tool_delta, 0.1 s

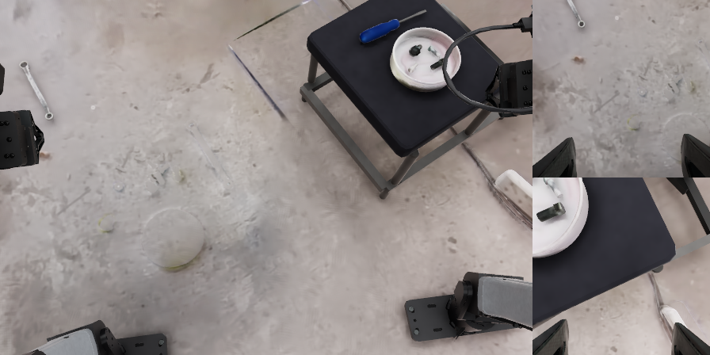R 346 587 359, -8 89 44, 99 3 13, 65. L -346 580 282, -4 88 47, 99 -2 10, 65. Camera 883, -1 93 36, 100 1 0

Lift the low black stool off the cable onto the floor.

R495505503503513497499 L511531515487510508499
